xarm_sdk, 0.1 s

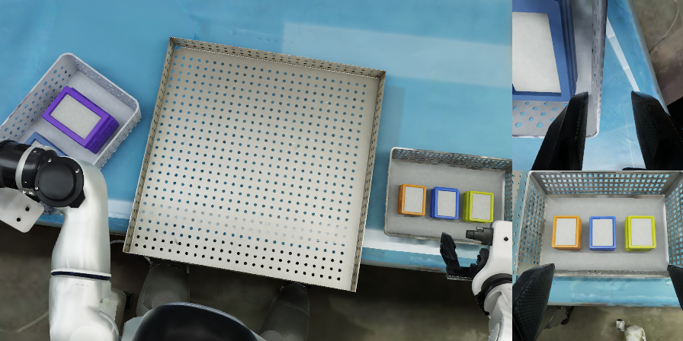R 270 -340 139, 61 12 -78, 16 -99 -3, 85. L 163 402 86, 6 19 -98, -94 35 1, 31. Camera 135 -35 966, 19 5 -98, 25 -97 0
right.set_servo_cartesian([269.5, -340.4, 139.5, -178.0, -38.6, 8.1])
right.set_gripper_position(848)
left.set_servo_cartesian([162.5, 401.6, 86.2, 179.2, 11.7, -110.5])
left.set_gripper_position(309)

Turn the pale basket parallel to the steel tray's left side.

right.set_servo_cartesian([269.8, -340.3, 139.7, -177.9, -38.6, 8.1])
right.set_gripper_position(849)
left.set_servo_cartesian([168.0, 399.5, 67.8, 180.1, 11.5, -110.8])
left.set_gripper_position(296)
